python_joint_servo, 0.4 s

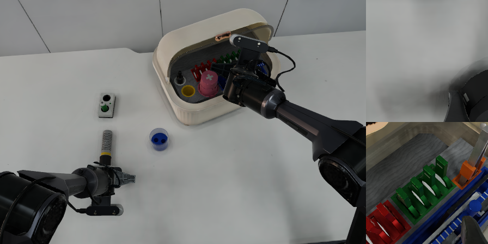R joints 32 115 -86 -55 50 88, 485 -177 192, 65 -29 -70, -42 -91 -1, 23. L joints -28 109 -35 70 20 92, 282 239 22, 32 17 -93, 7 98 20, 42. Camera 9 43 896, 43 -5 -90, -11 -99 0
right.servo_j([0.550, 2.002, -1.499, -0.968, 0.868, 1.539])
right.gripper.move(0.023)
left.servo_j([-0.493, 1.899, -0.607, 1.216, 0.353, 1.598])
left.gripper.move(0.042)

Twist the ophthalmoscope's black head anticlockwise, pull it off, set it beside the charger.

right.servo_j([0.567, 1.895, -1.337, -0.997, 0.732, 1.458])
right.gripper.move(0.024)
left.servo_j([-0.499, 1.818, -0.614, 1.011, 0.390, 1.814])
left.gripper.move(0.030)
